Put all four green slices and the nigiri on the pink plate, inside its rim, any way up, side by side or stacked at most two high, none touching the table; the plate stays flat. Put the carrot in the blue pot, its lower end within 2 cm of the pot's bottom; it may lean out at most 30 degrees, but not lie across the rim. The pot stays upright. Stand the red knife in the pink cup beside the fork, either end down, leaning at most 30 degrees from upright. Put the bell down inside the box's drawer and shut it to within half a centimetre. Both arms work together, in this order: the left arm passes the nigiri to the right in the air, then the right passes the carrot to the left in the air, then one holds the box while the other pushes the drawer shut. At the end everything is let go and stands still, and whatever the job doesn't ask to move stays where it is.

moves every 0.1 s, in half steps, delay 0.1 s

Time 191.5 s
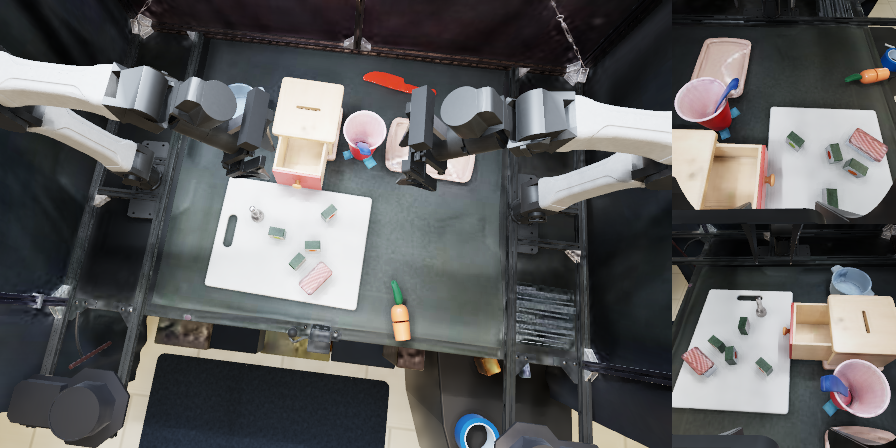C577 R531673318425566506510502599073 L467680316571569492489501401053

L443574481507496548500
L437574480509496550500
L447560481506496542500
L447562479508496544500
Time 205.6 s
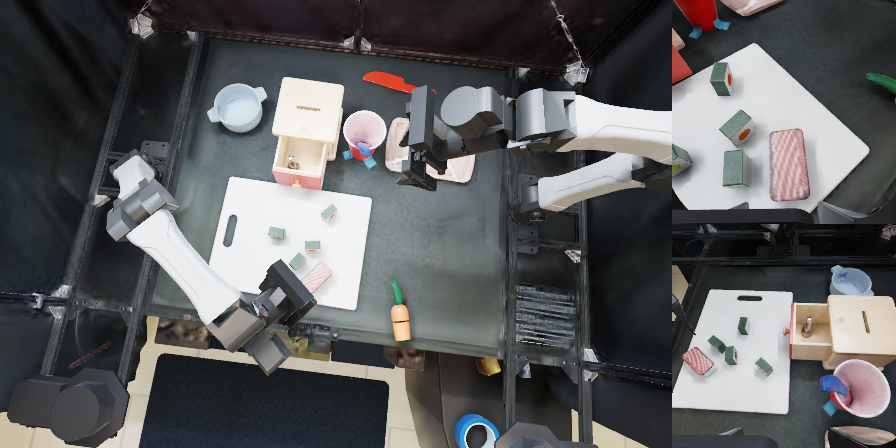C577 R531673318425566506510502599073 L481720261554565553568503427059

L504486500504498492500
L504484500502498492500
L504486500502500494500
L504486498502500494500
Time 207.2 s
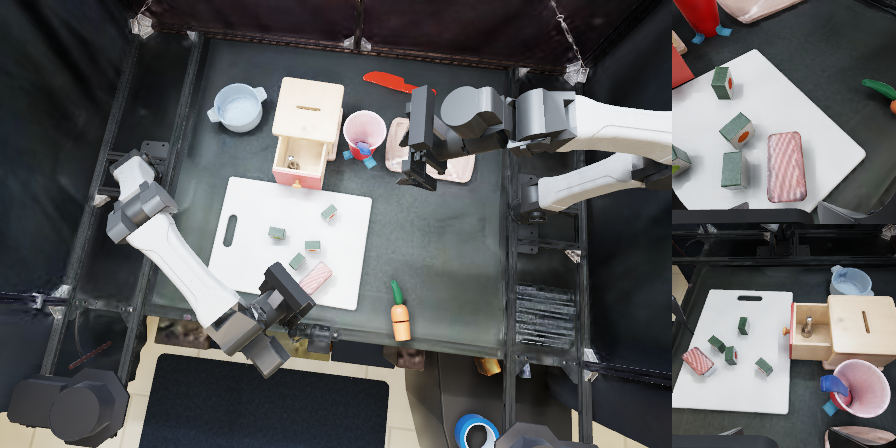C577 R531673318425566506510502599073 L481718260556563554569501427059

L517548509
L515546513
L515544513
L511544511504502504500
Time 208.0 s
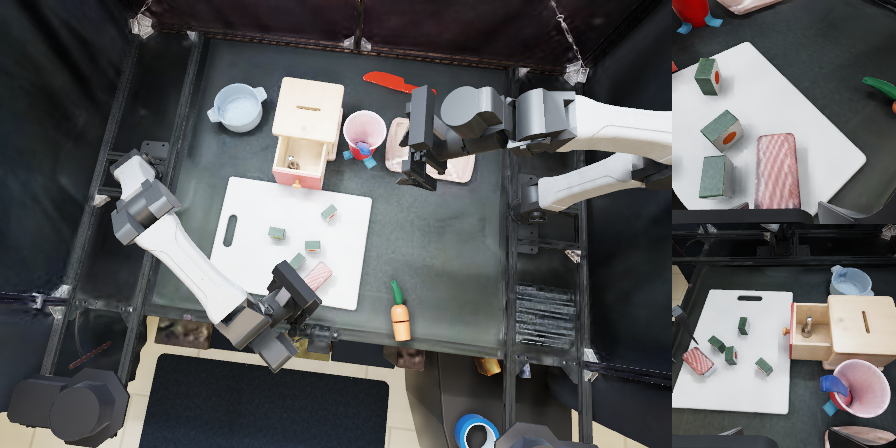C577 R531673318425566506510502599073 L485724261557563553569498428059

L503542514506502506500
L501538512506502506500
L499532512506502506500
L499528512506500506500
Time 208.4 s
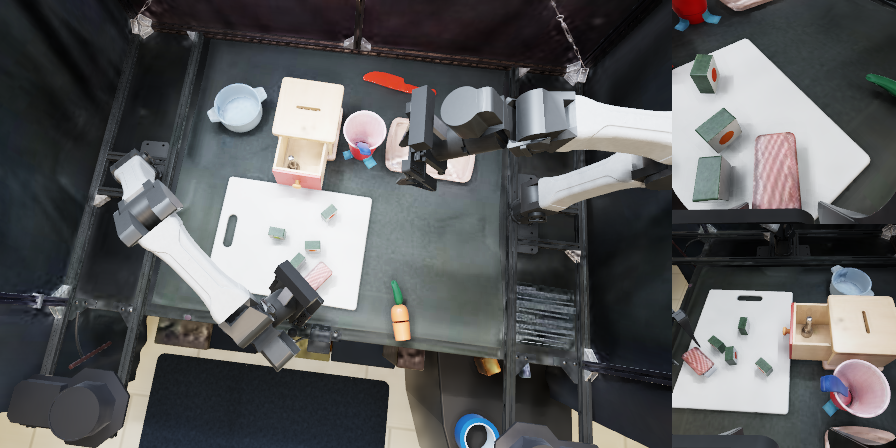C577 R531673318425566506510502599073 L486726261557563553569498427059

L499528512506500506500
L499528512506500506500
L499526512506500506500
L496518508504500504500
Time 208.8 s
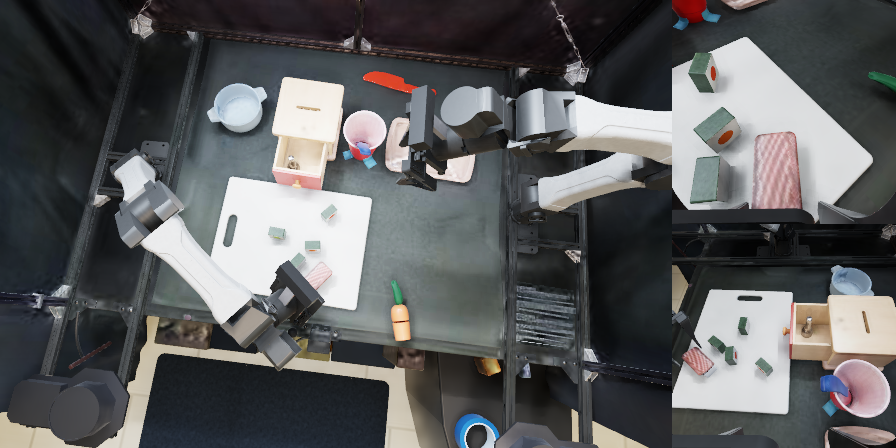C577 R531673318425566506510502599073 L486728262556563553569500428059

L498508504
hold
hold
hold
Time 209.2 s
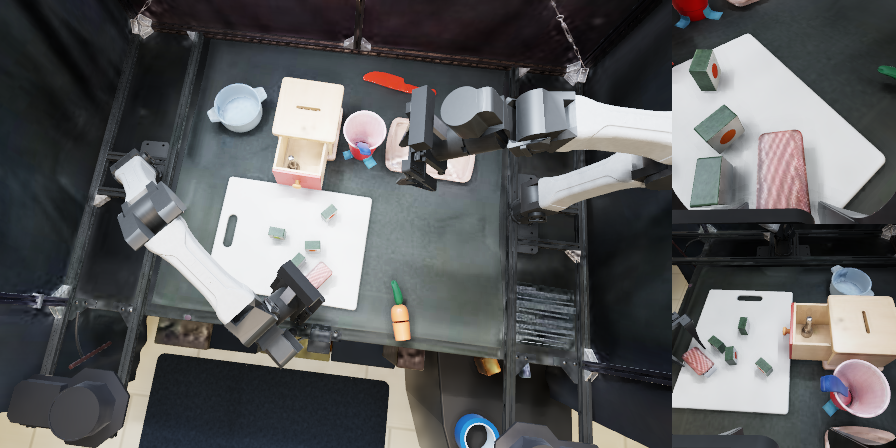C577 R531673318425566506510502599073 L485730263555563554569502428059

hold
L500498498500502500460
L500498498500500500460
L500498500500500500460
L500498500498500500462
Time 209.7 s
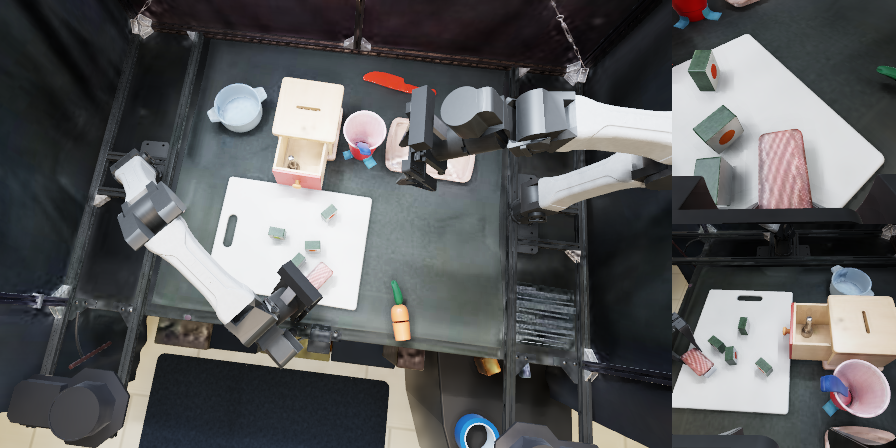C577 R531673318425566506510502599073 L485730263556563554569502427039

L500498500498500500462
L500498500500500500462
R506512498500494502500 L490472493
R510522497498488504500 L481446485
R518542493498480508500 L481428487
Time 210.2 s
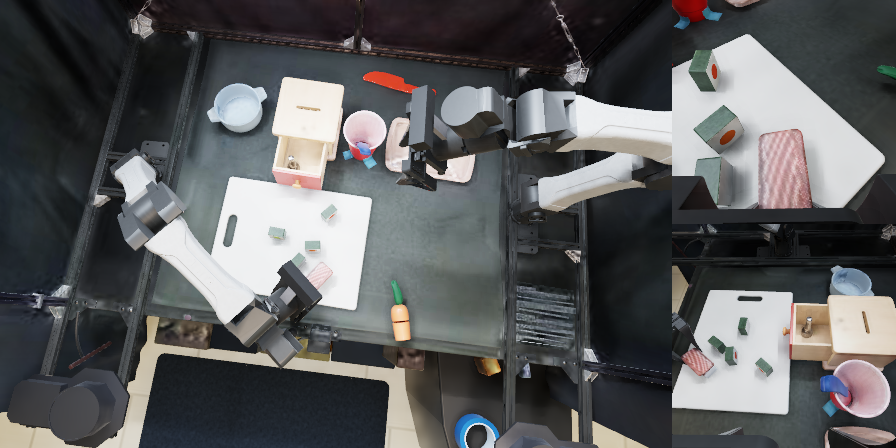C577 R531673318425566506510502600073 L485729263555563555569503427039

R522554493498474508500 L485420489
R517554489499472510500 L503432518498508498490
R509544487499470512500 L523440547500514498490
R501532488499472514500 L533440554498518496490
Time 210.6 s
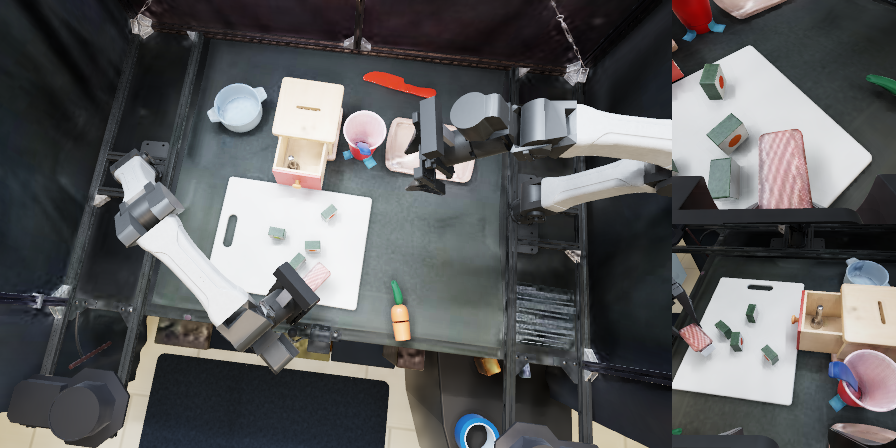C577 R535682317424564498501504600073 L484723263556563555567505426039

R499530488499474514500 L555438559494520492490
R499532488499474512500 L567444552491524488490
R503536488499474512500 L565452548491528490490
R503538486499474512500 L567458544491532490490
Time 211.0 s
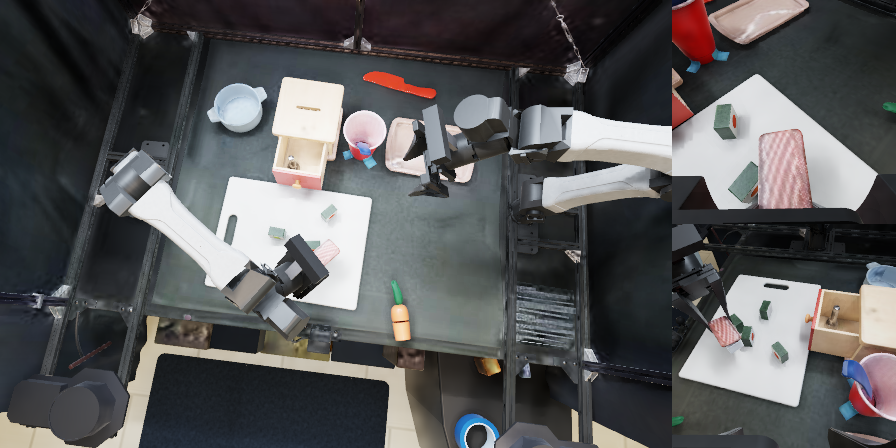C577 R537687316421561489490505599073 L489719276559562552562507422039

R501538486499474512500 L570458542491534490490
R499536484499474512500 L572456540491536490490
R495536486499476512500 L574454540491536488490
R493536486501478512500 L572454540491538488490
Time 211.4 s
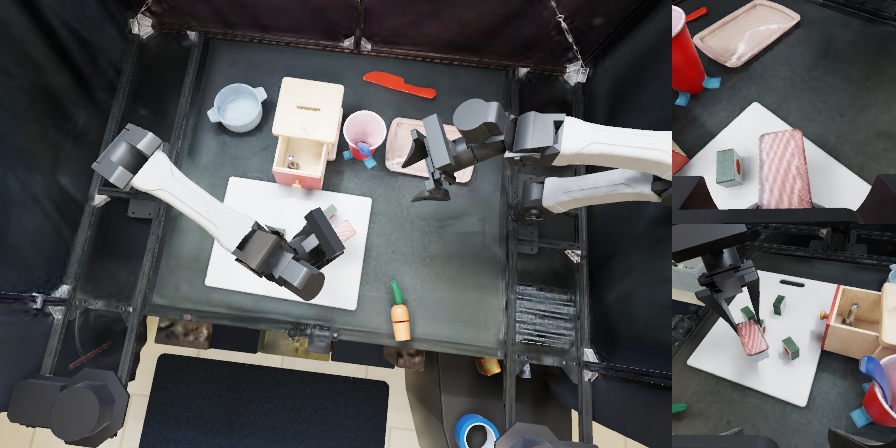C577 R537694315421558480480506598073 L497718288564562545553507415039

R491534486501480510500 L566454536491536488490
R491524488500484508500 L551456519491530488490
R488518493500488506500 L547456509491528488490
R488520495500492504500 L538458506493526488490
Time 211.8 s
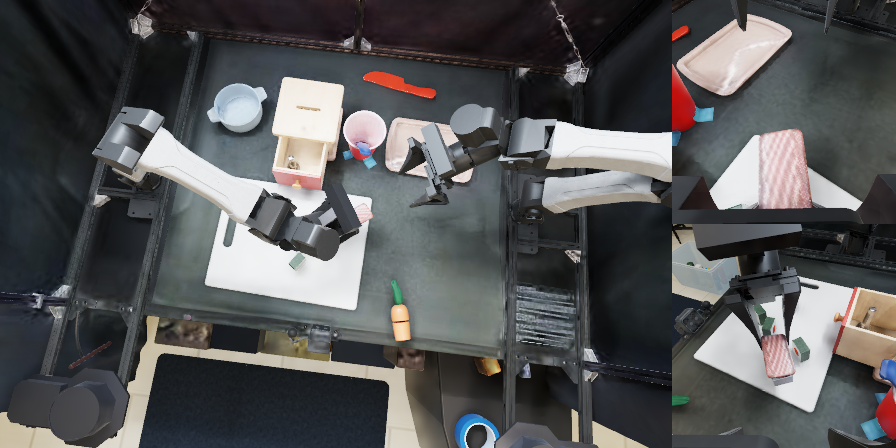C577 R537697313420554474472505596073 L506717298569562537543506410039

R490526495 L534460506493524490490
R494528494 L529460508493520490490
R494526492 L527460511493516490490
R494524494 L522460507493514490490
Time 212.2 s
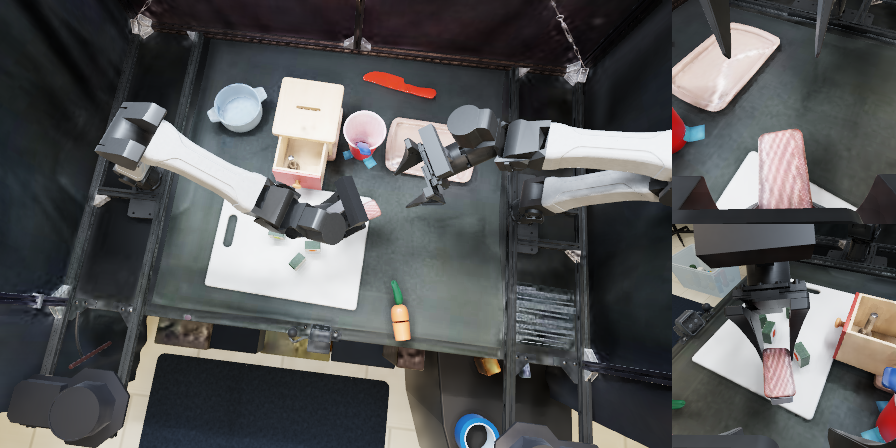C577 R535698313419553473470504595073 L510716301572562531535505407039

R496524494 L520462501493514490490
R498526492 L518462499493514490490
R500526492 L518462501493512490490
R500526492 L516462503493512490490
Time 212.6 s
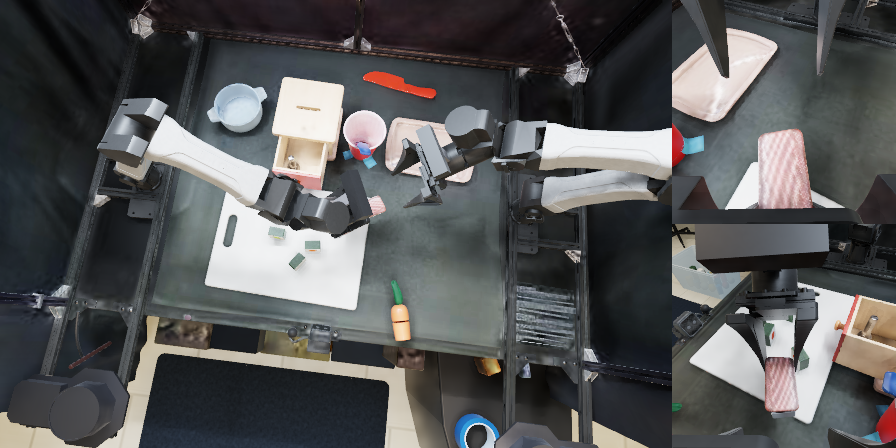C577 R533699313419552473470503595073 L512716303574562528532505405039

R502526494 L514462499493510490490
R502524496 L510464493493508490490
R504524496 L507464490493506490490
R504524496498500494500 L505464488493506490490
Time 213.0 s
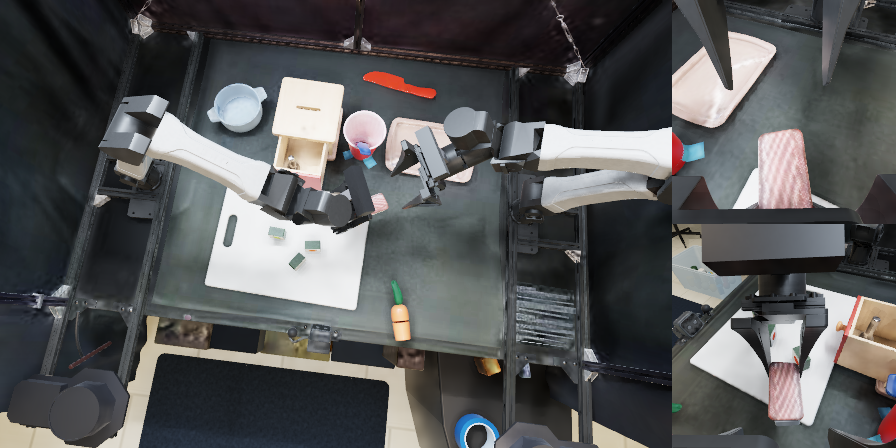C577 R533699313419551472469503595073 L513716304574562526529505405039

R504524496498500494500 L505464490494504492490
R504520496 L505464490494504492490
R504512498 L506466492494504492490
L504474494496502494490
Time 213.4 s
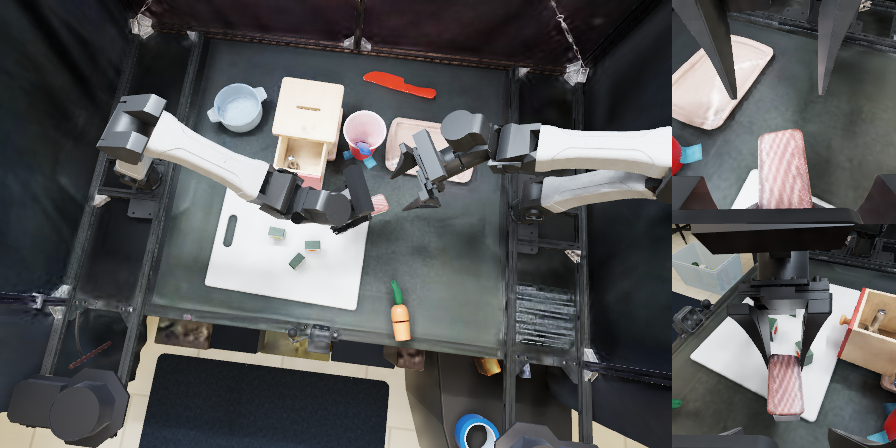C577 R534702312420553471469505595073 L513713303576561524528502404039

L504486496
hold
L502504500
L502504500
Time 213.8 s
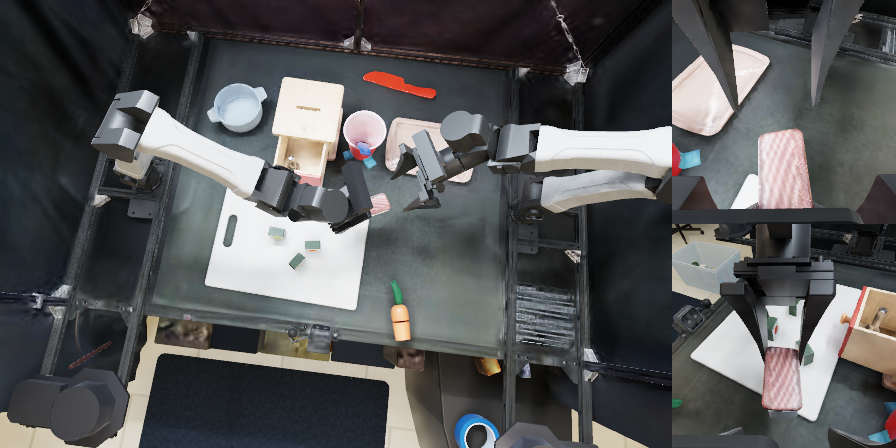C577 R534702312420553472469505595073 L513710303577559522527501404039

L502504500
L502504500
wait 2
L502504500
L500506500
L498508502
L498510502
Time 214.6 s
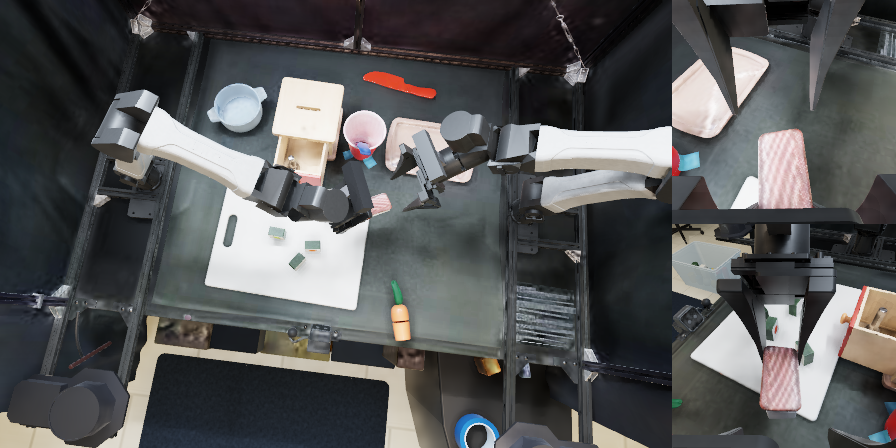C577 R534702312420553472469505595073 L514710303578559522527500404039

L498510502
L498510502
L498510502
L498506502
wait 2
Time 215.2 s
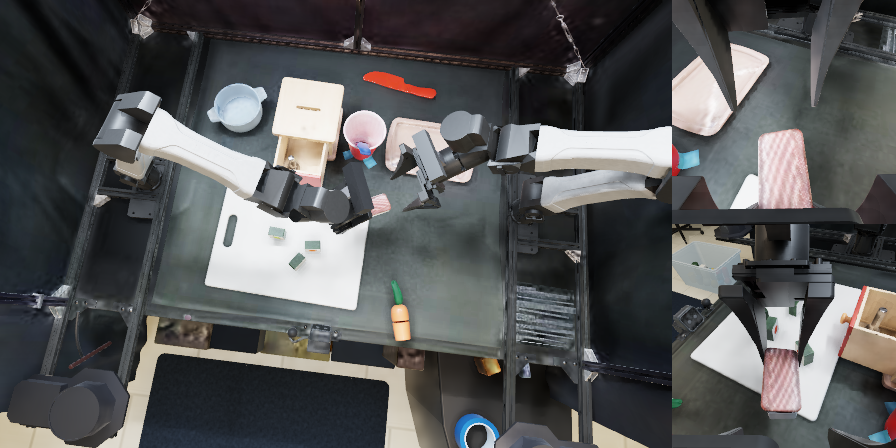C577 R534702312420553472469505595073 L514711303577560523527501404039

hold
R485510491
R475520485
R467526482
R469530484
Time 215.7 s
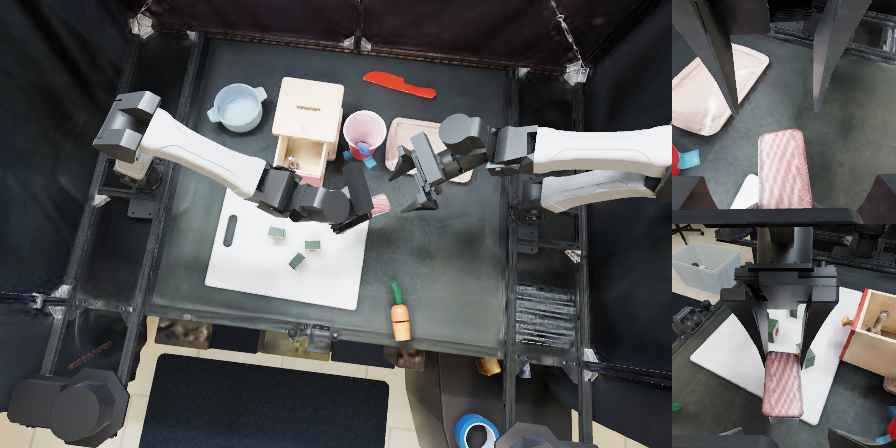C577 R532703311420553471469504595073 L514711303577560523527501404038

R469522490
R472514494
R474510493
R476510493
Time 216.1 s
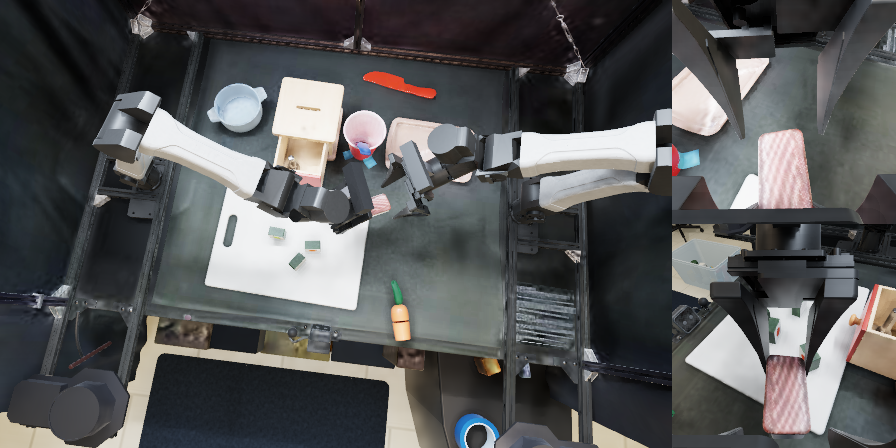C577 R529707309421554472469505595073 L514711303577560523527501404038

R476510493
R478512493
R480510495
R484506495
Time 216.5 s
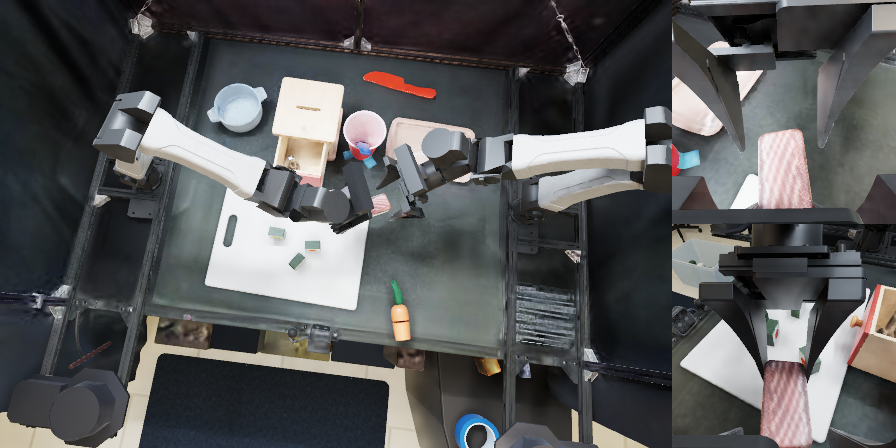C577 R526709309420554472469505595073 L514711303577560523528501404038

R488502497
R490502497
R492502496
R492502496
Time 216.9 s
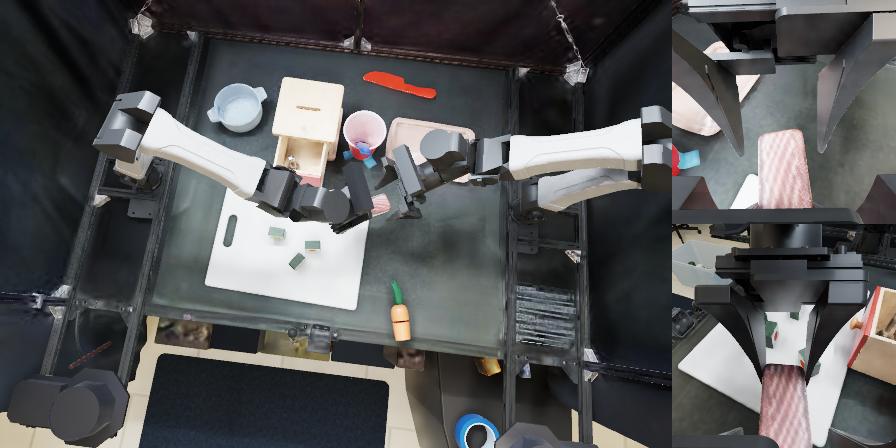C577 R525709309420553472470504595073 L514711303577560523528501404038

R494504496
R494502496
R494498498
R494494498
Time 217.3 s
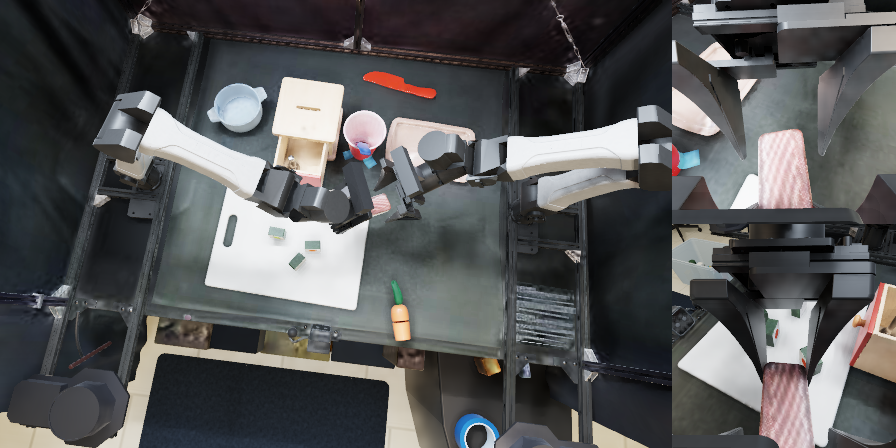C577 R525710308421554472469505595073 L514711303577560523528501404038

R494492500
R496492500
R496492500
R496494500
R498494500
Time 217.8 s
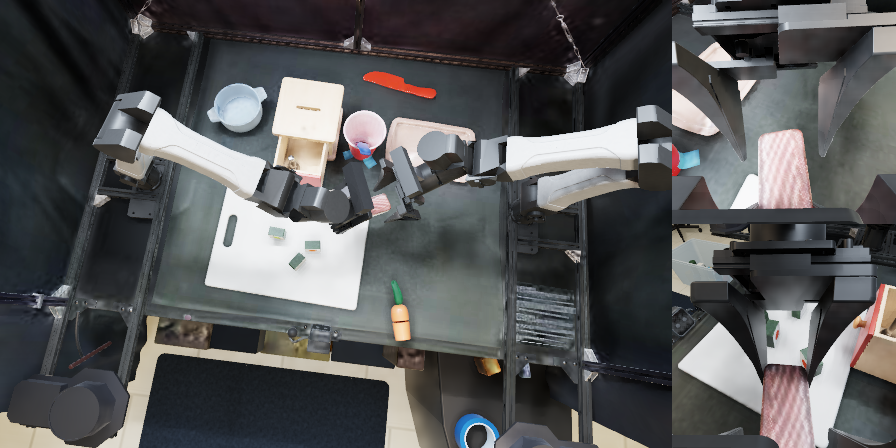C577 R525710308421554472469505595073 L514711303577560523528501404038

R500498500
hold
hold
R500500500502500500460
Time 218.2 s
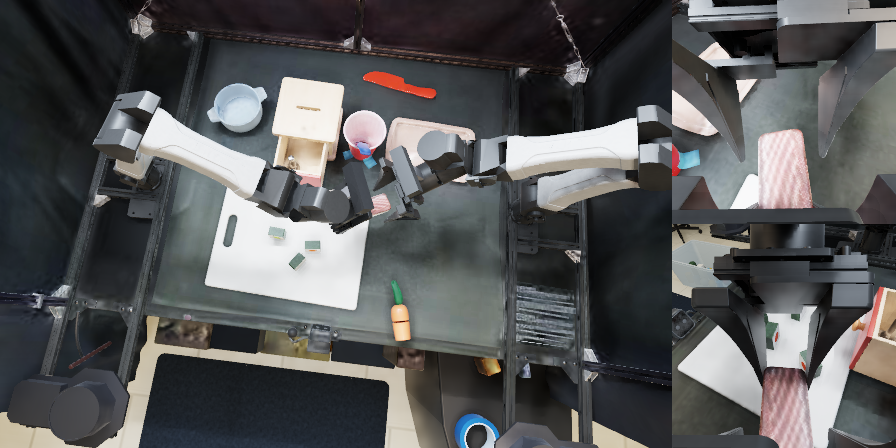C577 R524709308420553472469505595073 L514711303577560523528501404038

R500500500502500500460
R500500500500500500460
R502500500500500500461
R500500502500500500463
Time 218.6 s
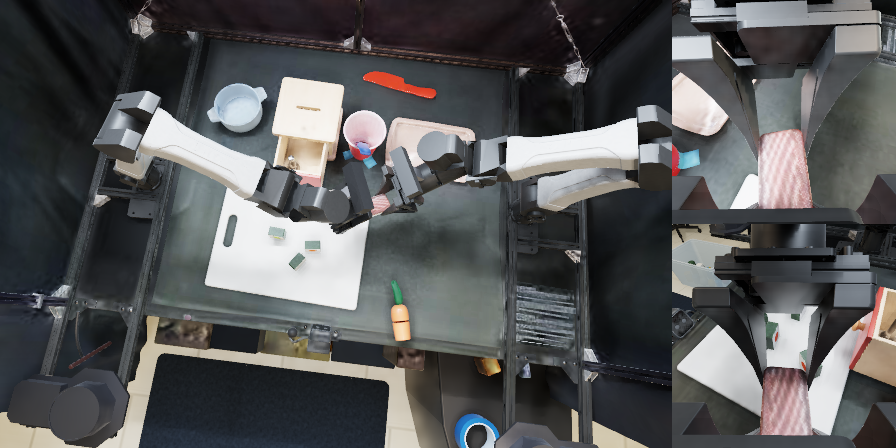C577 R524709308420554472469504595038 L514711303577560523528501404038

R500500502500500500463
R500500502500500500463
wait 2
L500500500500500500527
L500500500500500500527
L500500500500500500526
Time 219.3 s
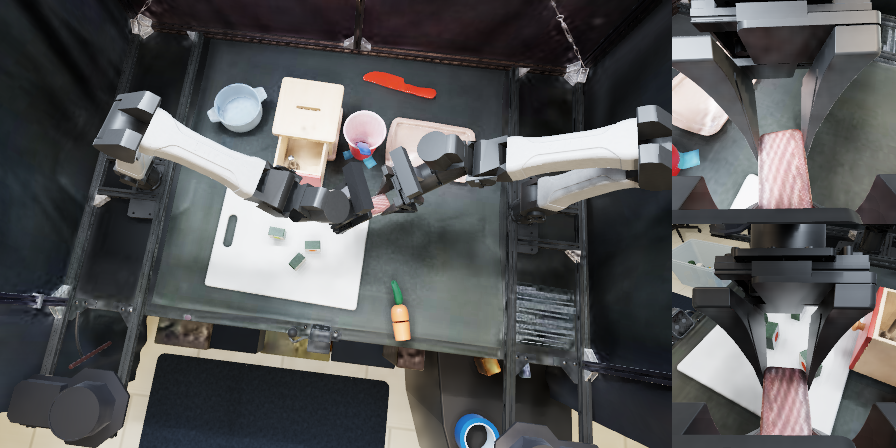C577 R524709308420554472470504595038 L514711303577560523528501404057

L500500498500500500507
hold
hold
hold
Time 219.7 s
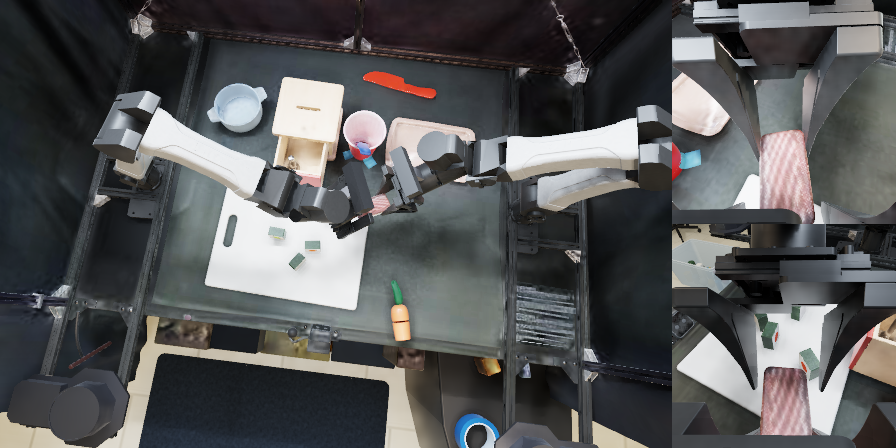C577 R524709308420554472470504595038 L514711303577560523528501404065

hold
L475482491
L453464485
R510494503 L425454488500506502500
R517490511 L409444489498512502500
R525486517 L405446493498514502500
R536486536500508502490 L406456499498518504509
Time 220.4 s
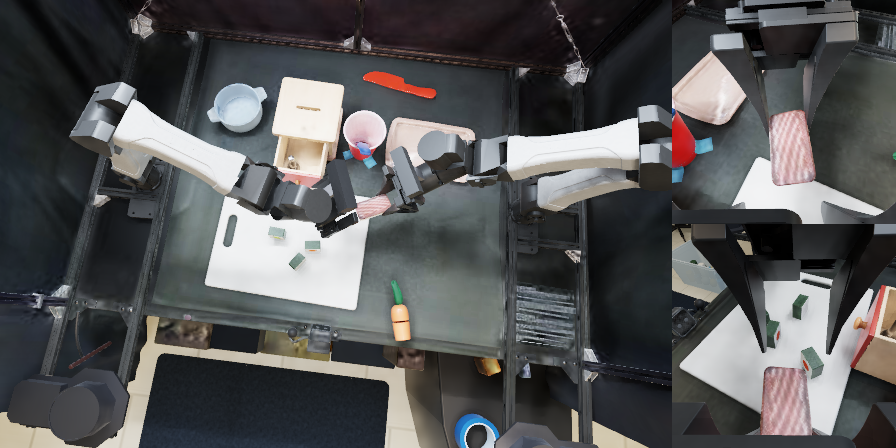C577 R525709308421554472469505595038 L504705303577560522526502404065

R545492550502514502490 L404472497500524508509
R553502559502518500490 L398482496501530512506
R551518543502514496490 L421490492501526512500
R551534543500514494490 L421488492501528510500
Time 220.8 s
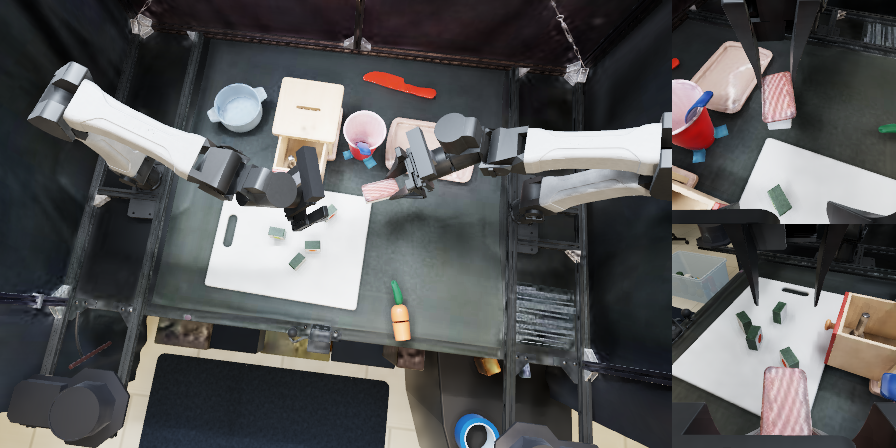C577 R529704317416550479477503597038 L491698305578560516519502402074

R551540547500516494490 L417488493501528510500
R556540561500520494490 L400490496501532514500
R543530546500514496490 L418490495501526512500
R541528544500512498490 L420490495501528512500
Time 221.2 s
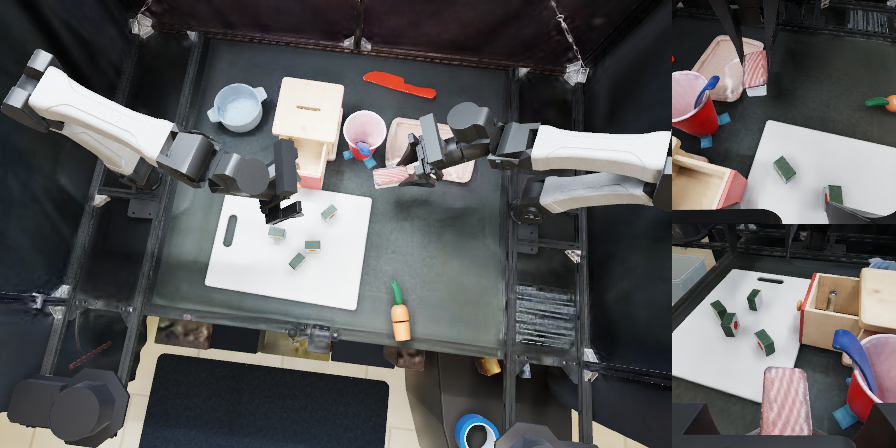C577 R536707327415551489489503599038 L478694306578562507508502400074

R541532546500514500490 L412496495501528514500
R547538557500518500490 L396500500503532516500
R537530544502514502490 L414500499503526514500
R531526544504512504490 L414498499501528512500
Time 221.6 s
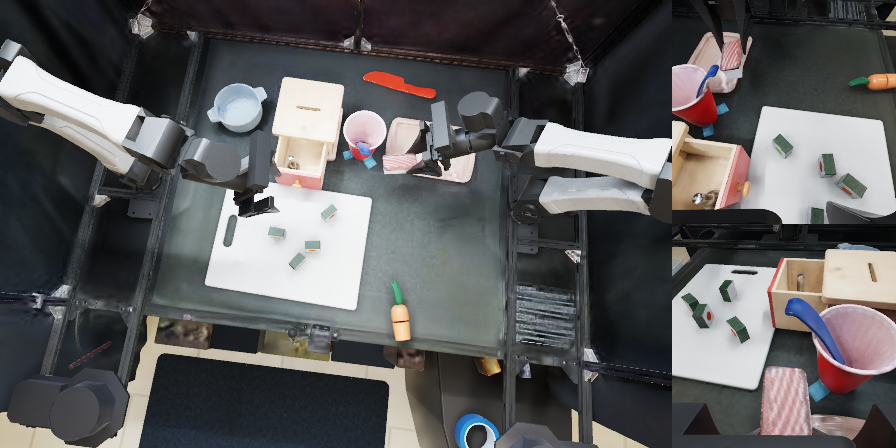C577 R542711334415552496498505600038 L469690307577564501499502400074

R529524548504512506490 L412502499501528514500
R534528562504516506490 L396502502503530516500
R527526547504512506490 L414502501503526514500
R524534541504510504490 L414502501503526516500
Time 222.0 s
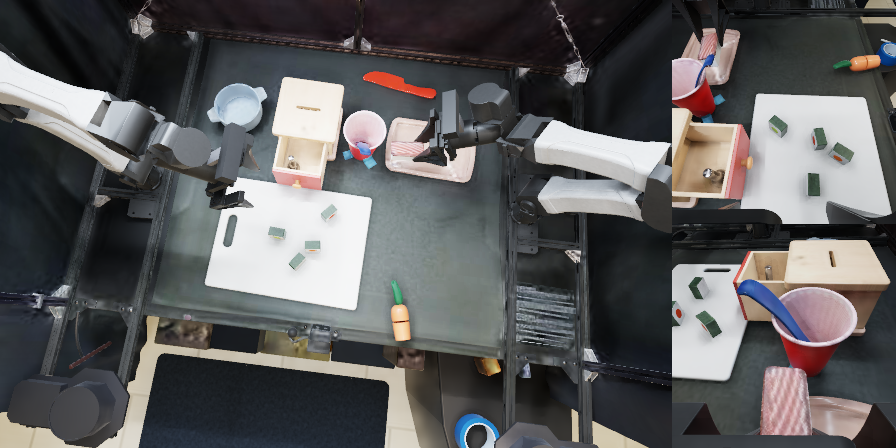C577 R547714343414551504508504600038 L457687308576565493489502401074

R522540537504510504490 L412508503503528518500
R524544543504514504490 L406508503503528518500
R522542537504512504490 L412502503501526514500
R515538525504506504490 L438506499501520512500
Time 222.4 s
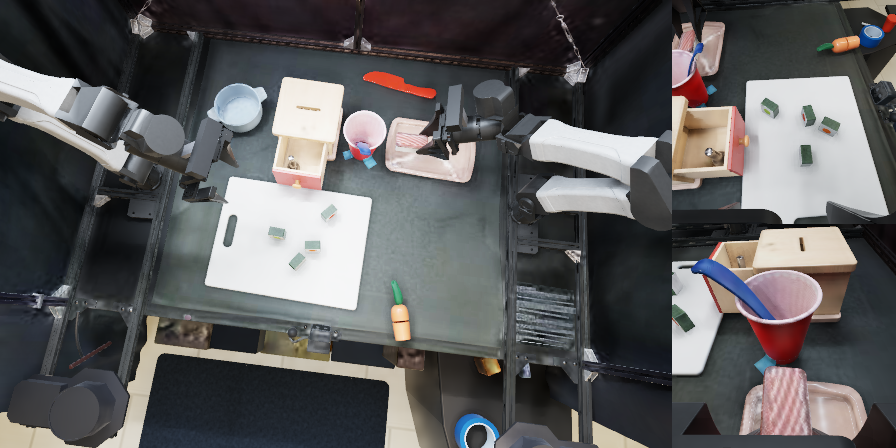C577 R550719349414550511515505599038 L446684309572568486479503402074

R509534518506502504490 L462512496501514512500
R505534510506500504490 L480514495501510510500
R504532506 L486510495500508508500
R506526506 L490508497500506506500
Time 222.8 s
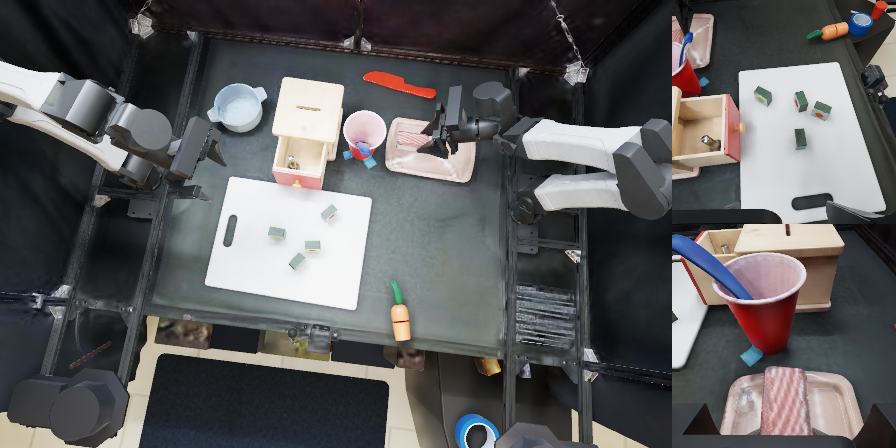C577 R551725352414550513517505598038 L441685309570570483474502403074

R506520506 L492506496500506504500
R504520504 L494504496
R504524500 L496502496
R506526498
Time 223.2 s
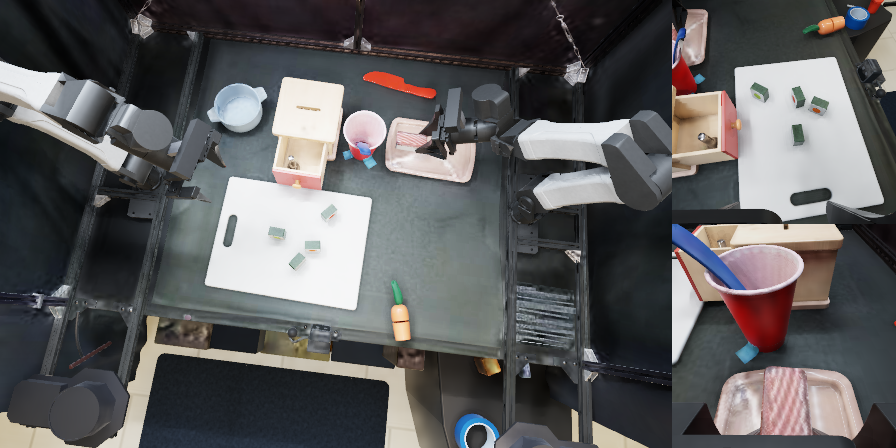C577 R551727353414549513517504598038 L440685309568571482472502404074

R508520496
R508512498
R506508498
R508510496
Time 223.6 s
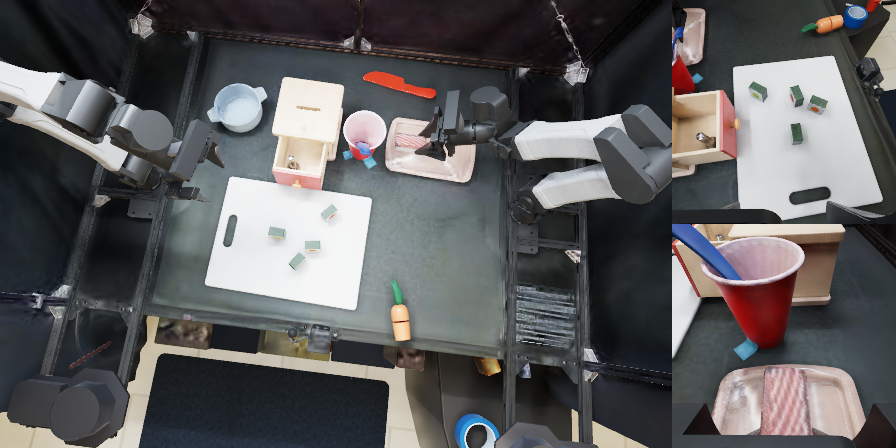C577 R551729353414549513517503598038 L440685309568571481471502404074

R508512496
R510512493
R510512495
R506506498
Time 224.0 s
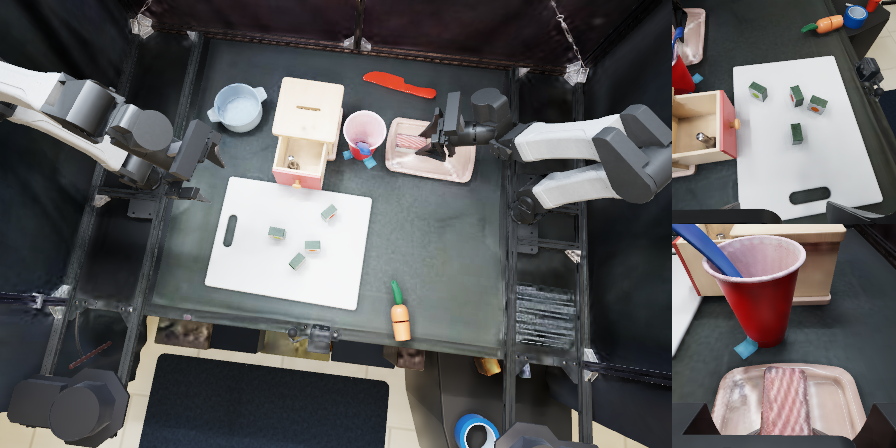C577 R552730353414548513517503599038 L440685309568571481471502404074

hold
hold
hold
hold
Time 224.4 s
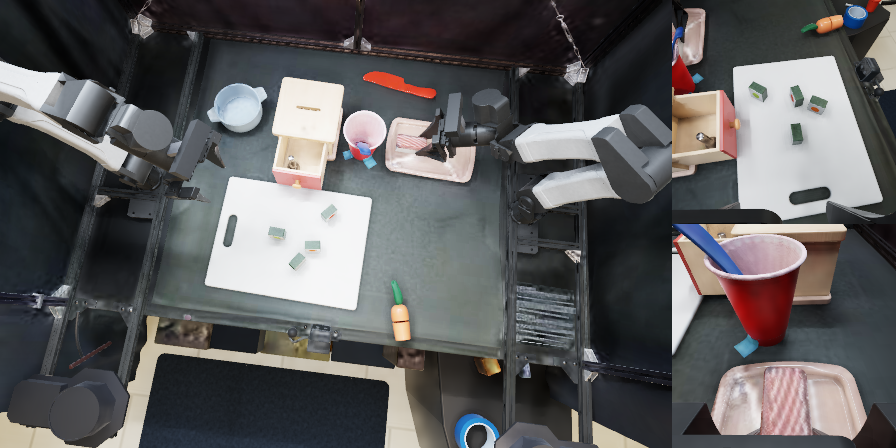C577 R552730353413548514517502599038 L439685309568571481471502404074

R502502500498500498520
R502502500498500498520
R502502500498500498519
hold
hold
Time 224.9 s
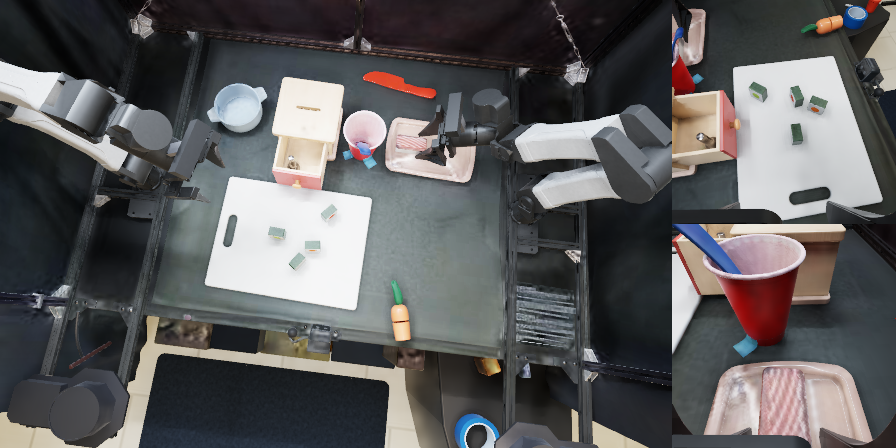C577 R552730353413548514517502599057 L439685309568571481471502404074

hold
hold
hold
R504468500
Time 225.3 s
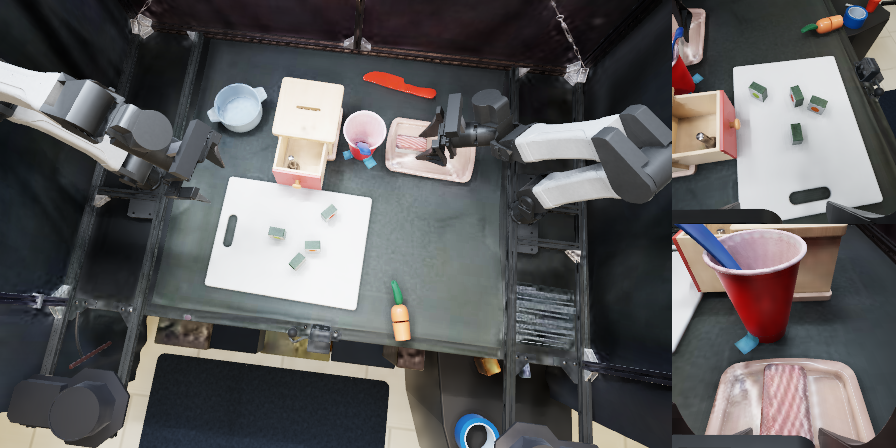C577 R553731352414549513517503599056 L439685309568571481471502404074

R512438499
R512406493
R509392483502500500500
R495424454496498492500
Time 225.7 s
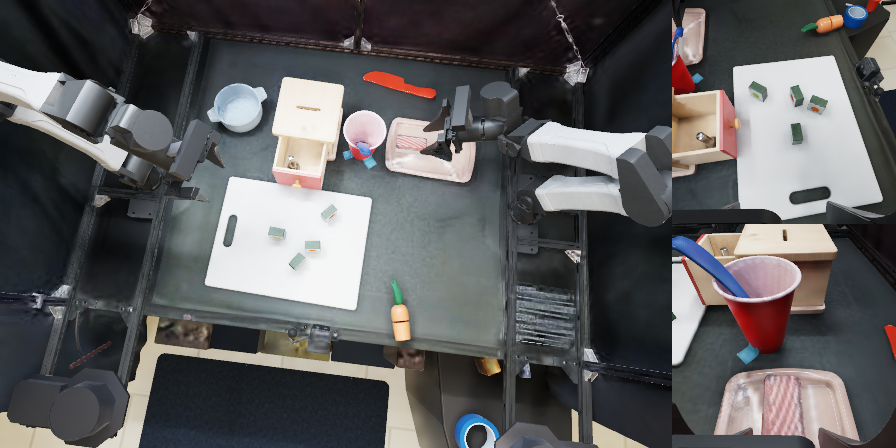C577 R553717353412546516518500598056 L439685309568571481471502404074

R486458427489500485500
R488494429485502483500
R482504437487508483495
R471496450493514484495
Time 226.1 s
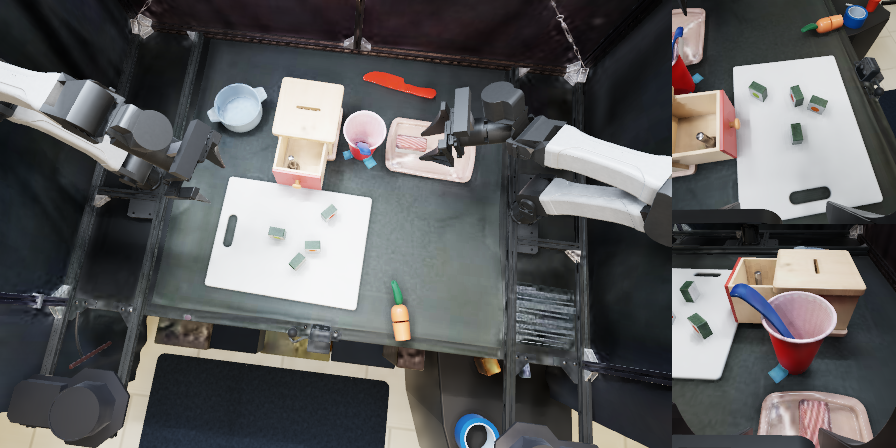C577 R550711343414550509511501599055 L439685309568571481471502404074

R453482447497514488500
R462478468500514494500
R461482478500518494500
R454488475500520492500
